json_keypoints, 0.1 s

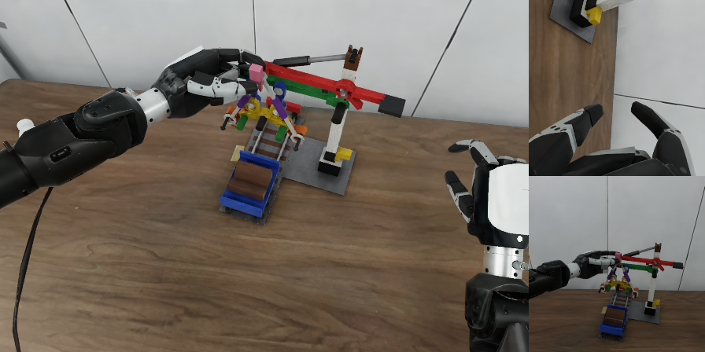R 528 -302 188, 75 27 -60, 61 6 79, 29, tips -9 130 178, -6 180 173, -12 129 110, -34 125 105, -51 127 109. L 586 17 283, -17 -95 28, 98 -18 -1, 28, tips 53 132 170, 49 181 163, 41 132 105, 62 128 97, 78 128 96. Camera 170 -50 759, 46 6 -88, 12 -99 -1
{"right": {"points": [437.8, -333.7, 260.3, 513.2, -303.0, 168.8, 543.3, -300.1, 207.9], "thumb": [-9.1, 130.1, 178.4], "index": [-6.1, 180.4, 172.7], "middle": [-12.2, 129.0, 110.3], "ring": [-34.1, 125.1, 105.0], "little": [-50.8, 126.9, 108.9]}, "left": {"points": [605.7, 130.8, 249.9, 609.2, 12.9, 282.6, 562.1, 21.4, 283.2], "thumb": [53.0, 131.5, 169.7], "index": [48.6, 180.9, 163.3], "middle": [40.7, 131.8, 105.3], "ring": [62.2, 128.3, 97.1], "little": [77.8, 127.9, 95.8]}}

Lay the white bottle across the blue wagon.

{"right": {"points": [437.7, -333.7, 260.1, 512.1, -303.1, 167.2, 544.5, -300.0, 209.4], "thumb": [-9.0, 130.9, 178.1], "index": [-6.0, 179.9, 172.5]}, "left": {"points": [609.3, 147.4, 255.7, 615.8, 29.4, 290.3, 562.1, 39.0, 290.1], "thumb": [52.7, 132.3, 169.6], "index": [48.4, 180.2, 163.1]}}
